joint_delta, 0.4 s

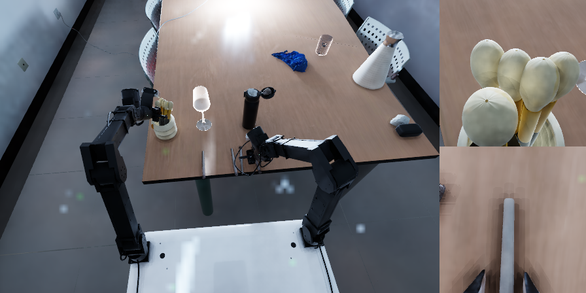R joints 26 100 54 -20 9 18, 349 -164 13, 42 3 -91, 10 -100 1, 27. L joints 0 116 95 -24 18 17, 544 251 137, 66 -32 -68, -42 -91 2, 13. Camera -179 22 881, 57 -3 -82, -8 -100 -2

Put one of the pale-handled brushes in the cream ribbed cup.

R500502504498492499473 L500500501498500501516
